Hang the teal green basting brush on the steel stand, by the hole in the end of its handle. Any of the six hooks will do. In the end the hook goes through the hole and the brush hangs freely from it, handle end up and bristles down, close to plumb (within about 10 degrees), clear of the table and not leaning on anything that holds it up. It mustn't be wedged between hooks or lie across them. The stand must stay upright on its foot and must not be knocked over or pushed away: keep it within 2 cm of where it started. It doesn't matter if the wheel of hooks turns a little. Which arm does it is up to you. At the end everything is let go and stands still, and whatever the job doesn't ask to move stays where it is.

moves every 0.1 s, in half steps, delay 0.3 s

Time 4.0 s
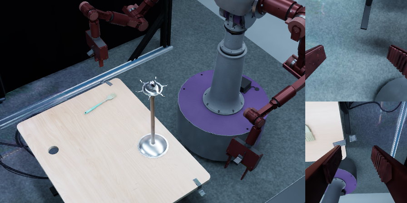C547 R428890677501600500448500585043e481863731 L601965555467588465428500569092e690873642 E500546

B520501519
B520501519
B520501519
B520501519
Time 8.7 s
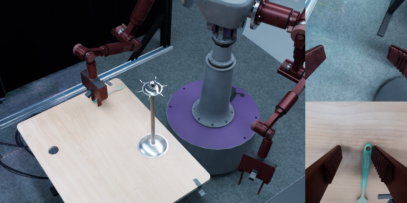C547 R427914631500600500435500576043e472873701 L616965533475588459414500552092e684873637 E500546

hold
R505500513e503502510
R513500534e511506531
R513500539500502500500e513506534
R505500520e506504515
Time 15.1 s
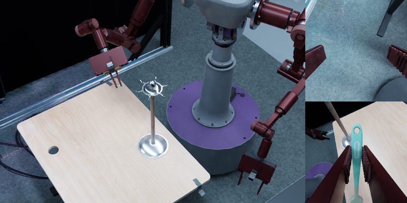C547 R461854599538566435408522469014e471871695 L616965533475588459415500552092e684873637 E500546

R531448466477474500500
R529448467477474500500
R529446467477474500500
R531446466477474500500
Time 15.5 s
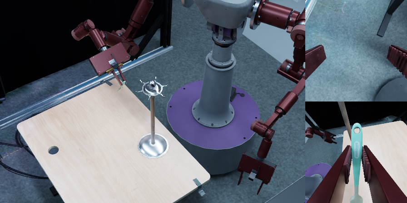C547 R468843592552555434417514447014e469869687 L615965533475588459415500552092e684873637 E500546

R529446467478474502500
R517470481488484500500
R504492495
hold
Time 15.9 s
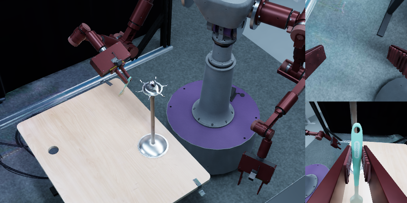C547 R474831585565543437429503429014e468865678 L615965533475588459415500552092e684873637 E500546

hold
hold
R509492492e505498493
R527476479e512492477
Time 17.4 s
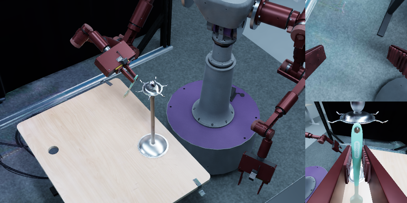C547 R481825579567541438432500426014e470862670 L616965533475588459414500552092e684873637 E500546

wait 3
R504502495e504502500
R512506488e508502498
R514506487e511502498
R508504493e504502500
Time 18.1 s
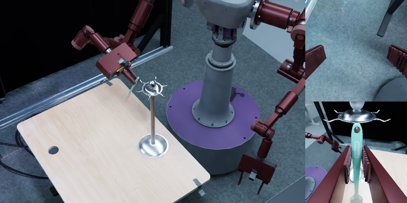C547 R482826577567541438432501427014e471862670 L616965533475588459414500552092e684873637 E500546

hold
hold
hold
hold
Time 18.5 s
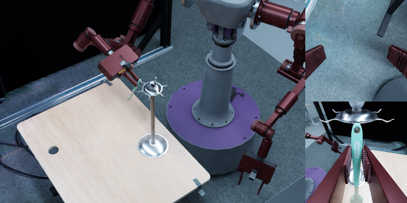C547 R484827575567541438432501427014e473863670 L616965533475588459414500552092e684873637 E500546

R502500499
R503502498
R505504497495500496500
R504504495493500492500
R504504495493500492500
R507504496493500492500
R505504497496500493500
R503502498494500494500
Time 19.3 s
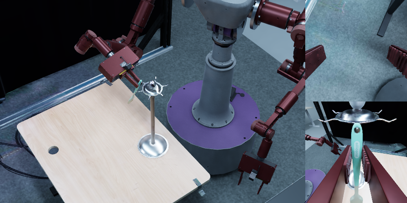C547 R485828574568537437432500426014e475864671 L616965533475588459414500552092e684873637 E500546

R503502498493500492500
R505502497492500491500
R503502498493500492500
R503502498493500492500
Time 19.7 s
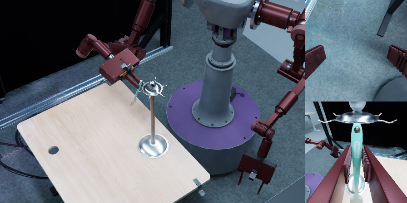C547 R486828574570530436432500426014e478866673 L616965533475588459414500552092e684873637 E500546

R502502496493500492500
R503504498496500493500
R503502498493500492500
R502502496492500491500
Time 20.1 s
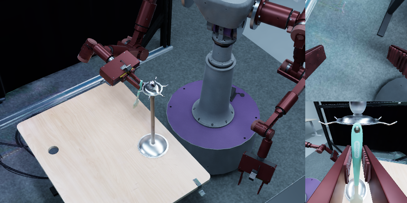C547 R487829573572522434432500426014e482867675 L616965533475588459414500552092e684873637 E500546

R505502497491500489500
R505502497491500489500
R503502498492500491500
R503500498493500492500
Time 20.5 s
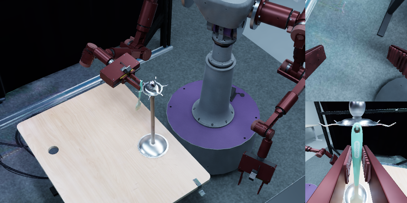C547 R487829573573514433432500426014e486869676 L616965533475588459414500552092e684873637 E500546

R502502499
hold
hold
hold
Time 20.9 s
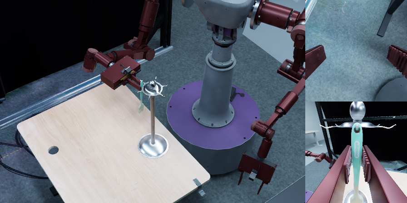C547 R488829572574505433432500426014e490870677 L616965533475588459414500552092e684873637 E500546

R500500500500500500524
R500500500500500500524
R500500500500500500507
hold
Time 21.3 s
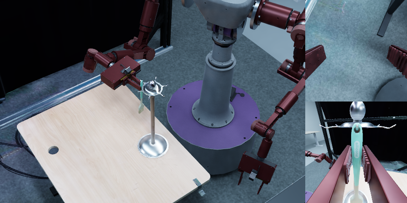C547 R488829572574505433432500426022e490870677 L616965533475588459414500552092e684873637 E500546

hold
hold
R481484516
R465468532
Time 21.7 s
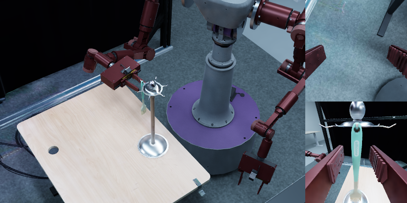C547 R488829572574505433432500426037e490870677 L616965533475588459414500552092e684873637 E500546

R450456545
R441448553
R464468530
R491494505
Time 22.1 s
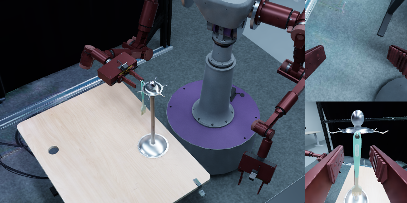C547 R483825577574505433433501426037e487869677 L616965533475588459414500552092e684873637 E500546

hold
hold
hold
hold
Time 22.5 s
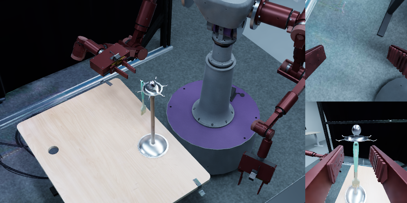C547 R476819582573505432432500427037e481868677 L616965533475588459414500552092e684873637 E500546

hold
hold
hold
hold
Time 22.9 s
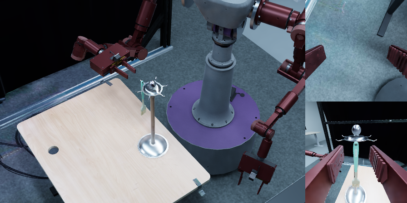C547 R476819582573505432432500427037e481868677 L616965533475588459414500552092e684873637 E500546

hold
hold
hold
hold
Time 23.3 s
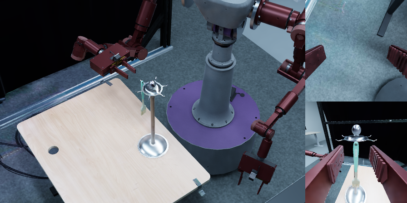C547 R476819582573505432432500427037e481868677 L616965533475588459414500552092e684873637 E500546

hold
hold
hold
hold
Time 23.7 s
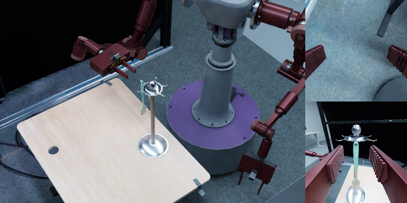C547 R476819582573505432432500426037e481868677 L616965533475588459414500552092e684873637 E500546

done
